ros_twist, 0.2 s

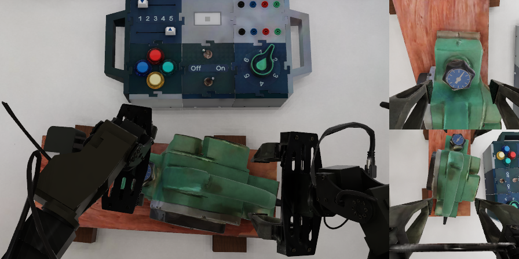R 325 -105 258, 11 44 -89, 99 -7 9, 70. L 363 74 191, -3 2 -100, 98 -20 -3, 69. Camera 295 -14 907, 17 -1 -98, -1 -100 0

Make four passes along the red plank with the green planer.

right_twist: {linear: {x: 0.002, y: 0.010, z: -0.017}, angular: {x: 0.08, y: 0.12, z: -0.22}}
right_gripper: {position: 0.070}
left_twist: {linear: {x: 0.002, y: 0.000, z: 0.002}, angular: {x: 0.00, y: 0.00, z: 0.00}}
left_gripper: {position: 0.070}
